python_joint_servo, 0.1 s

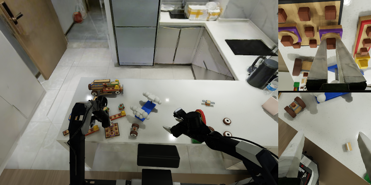R joints 35 88 -49 -1 0 -3, 314 -117 230, 62 45 -64, 59 -81 0, 78. L joints -5 128 -84 36 -14 -111, 390 261 58, 8 -27 -96, 96 28 0, 12. Camera -76 50 957, 64 2 -77, 4 -100 1
right.servo_j([0.608, 1.534, -0.858, -0.013, -0.003, -0.045])
right.gripper.move(0.078)
left.servo_j([-0.084, 2.237, -1.460, 0.631, -0.250, -1.939])
left.gripper.move(0.012)

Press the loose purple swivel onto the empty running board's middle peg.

right.gripper.move(0.079)
left.servo_j([-0.083, 2.236, -1.451, 0.622, -0.248, -1.939])
left.gripper.move(0.000)
